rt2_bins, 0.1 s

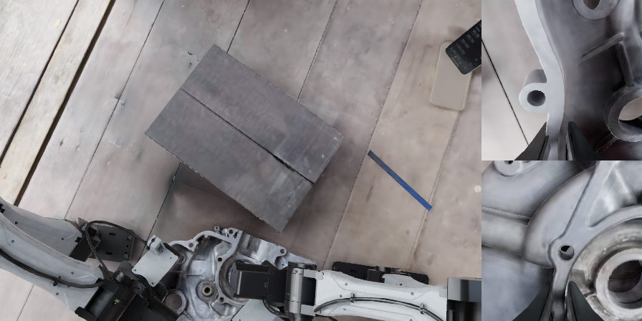R -54 -76 57, -26 17 -95, 53 85 1, 11. L -70 160 56, -1 -5 -100, -43 -90 5, 12. Camera 57 -12 1066, 15 2 -99, 15 -99 0

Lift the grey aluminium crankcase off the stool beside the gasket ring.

0 128 128 127 128 128 128 255 128 128 127 129 128 128 255
